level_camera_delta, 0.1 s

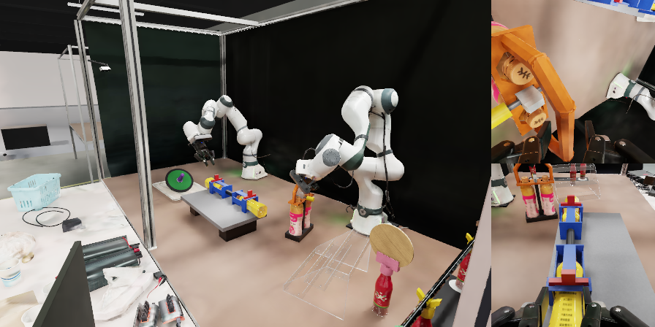R -224 484 1655, 49 61 -62, -79 0 -62, 41. L 281 473 1289, -13 58 81, -58 -70 41, 43. Camera 755, 0 28 96, 100 0 0

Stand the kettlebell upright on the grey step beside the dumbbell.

R500500500500500500501 L501500499499500501460
